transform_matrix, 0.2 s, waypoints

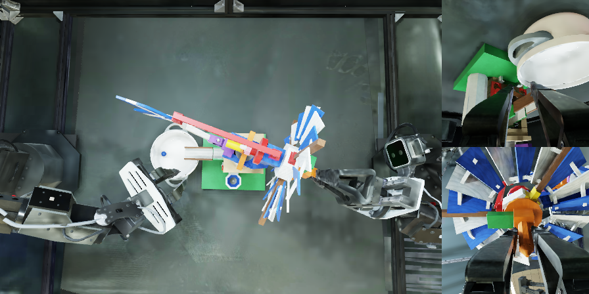R -3 -150 269, 39 92 0, -16 7 -99, 13. L -12 99 89, 32 -39 -86, 79 61 2, 18. Camera 2 -4 694, 9 2 -100, 1 -100 -2
right matrix: 0.909 -0.157 0.385 -0.003 -0.379 0.067 0.923 -0.150 -0.171 -0.985 0.001 0.269; gripper: 0.013
left matrix: -0.520 0.792 0.321 -0.012 0.689 0.610 -0.390 0.099 -0.505 0.018 -0.863 0.089; gripper: 0.018

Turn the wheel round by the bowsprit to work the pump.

right matrix: 0.919 -0.030 0.393 -0.003 -0.393 0.016 0.919 -0.149 -0.034 -0.999 0.003 0.271; gripper: 0.000
left matrix: -0.520 0.792 0.321 -0.012 0.690 0.611 -0.389 0.099 -0.504 0.019 -0.864 0.089
